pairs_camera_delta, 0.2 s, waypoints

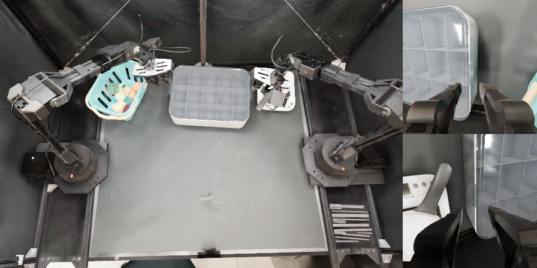R 210 -166 1059, -34 31 89, -94 -17 -30, 41. L -137 -189 1071, 35 35 87, -93 5 35, 36. Camera 1069, 0 -35 -94

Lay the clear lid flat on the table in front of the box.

R: grip=-1 | L: position x=+0 y=+1 z=+0 rotation rx=+0.1 ry=+0.1 rz=+0.1 grip=-1
